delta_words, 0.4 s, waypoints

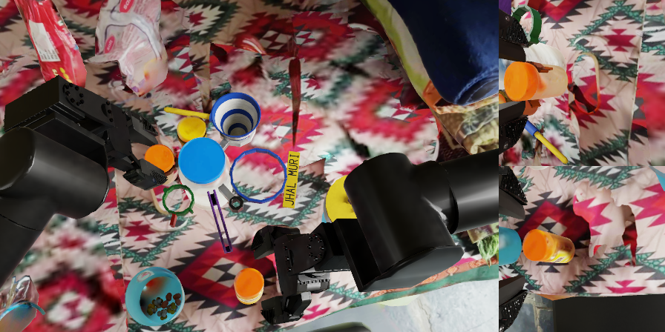R 17 756 83, -40 92 -6, 14 0 -99, 68. L -159 720 283, 39 92 10, -26 1 97, 48. Camera 865, 0 94 35, 100 0 0

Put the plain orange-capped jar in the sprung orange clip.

R right 0 tipaway 0 L right 0 open 11
